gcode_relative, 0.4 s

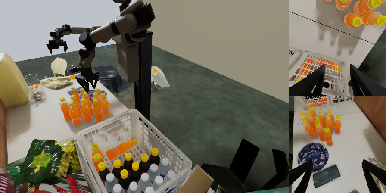R 421 -353 353, 22 80 -56, 96 -27 0, 89. L 386 218 310, -1 0 -100, -93 -37 1, 44. Base. Camera 576 1000 772, -47 -68 -56, -82 57 0

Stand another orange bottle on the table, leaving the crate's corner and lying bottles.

T2 G91 G1 X7.5 Y-0.2 Z-4.1 A-1.6 B-0.2 C1.1 S44.8
